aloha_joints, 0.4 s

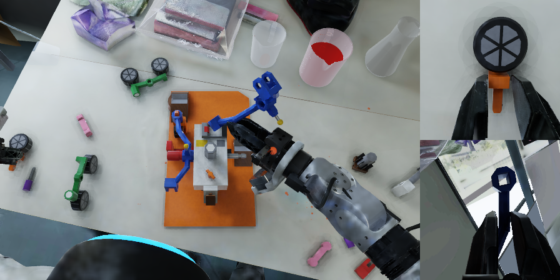R joints -49 -83 54 -26 -77 3 -14, 304 -50 216, 51 85 -11, -76 51 40, 10. L joints -35 78 -29 40 -44 58 -43, 242 423 28, 26 1 -97, 4 -100 0, 18. Camera 83 -44 682, 37 6 -93, 16 -99 0
[-0.617, 1.369, -0.503, 0.699, -0.774, 1.006, -0.754, 0.21, -0.863, -1.445, 0.945, -0.453, -1.339, 0.044, -0.237, 0.12]

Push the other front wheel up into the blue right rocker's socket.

[-0.617, 1.369, -0.503, 0.699, -0.774, 1.006, -0.754, 0.06, -0.850, -1.450, 0.925, -0.446, -1.332, 0.053, -0.236, 0.00]
